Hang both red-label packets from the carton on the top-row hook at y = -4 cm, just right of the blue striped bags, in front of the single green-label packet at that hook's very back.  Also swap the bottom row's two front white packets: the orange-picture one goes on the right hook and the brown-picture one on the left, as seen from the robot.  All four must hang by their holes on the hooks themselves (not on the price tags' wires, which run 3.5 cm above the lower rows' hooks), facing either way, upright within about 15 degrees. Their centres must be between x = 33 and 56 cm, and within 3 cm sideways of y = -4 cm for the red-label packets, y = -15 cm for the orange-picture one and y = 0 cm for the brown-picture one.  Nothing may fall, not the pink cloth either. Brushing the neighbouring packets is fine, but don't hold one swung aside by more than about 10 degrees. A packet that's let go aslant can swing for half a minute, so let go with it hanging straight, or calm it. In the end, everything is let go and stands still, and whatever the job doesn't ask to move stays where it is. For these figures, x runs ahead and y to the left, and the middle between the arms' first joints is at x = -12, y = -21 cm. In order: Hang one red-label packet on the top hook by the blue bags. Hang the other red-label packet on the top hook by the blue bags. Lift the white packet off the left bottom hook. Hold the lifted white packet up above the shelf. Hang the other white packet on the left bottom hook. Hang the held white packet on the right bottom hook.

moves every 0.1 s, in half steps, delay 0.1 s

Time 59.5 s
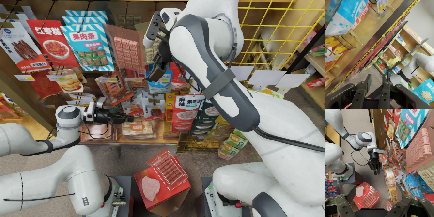C560 R489634367451587510521500598088e575612260 L464727366599513498508429430028e360644279

L502598475478502505500
L502598472478504505500
L501596470478504505500
L501594470477504504500
L504592473478504502500
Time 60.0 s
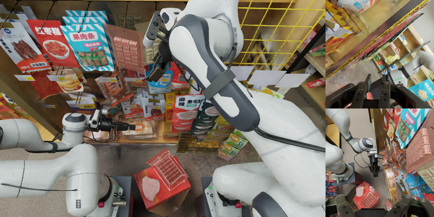C560 R489634367451587510521500598088e575612260 L465746362599515494508419442028e358648293

L506588476477502501500e476562549
L510586481477502498500e470576546
L516584484475500495500
L518582487475498492500
L521584488475496492500
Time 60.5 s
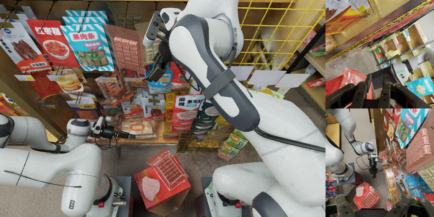C560 R489634367451587510521500598088e575612260 L464764356598518488510411455028e357655305

L521586488475498492500
L521584488475498495500
L518586487475498495500e479606528
L518588487475498495500e484608524
L517586489475498495500
